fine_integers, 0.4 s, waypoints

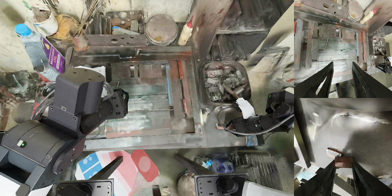R 216 -337 2, 0 24 -97, 16 -96 -24, 41. L 308 103 201, 52 -30 -80, 1 -94 35, 45. Camera 194 29 605, 26 -2 -97, -4 -100 1
21633,-33710,151,-28876,-2353,-236,4073,30818,10310,20135,26951,1418,7481,4531

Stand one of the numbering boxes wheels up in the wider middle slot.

24498,-31670,7875,-28375,-931,-43,0,31954,1864,14406,26781,3141,10149,4416
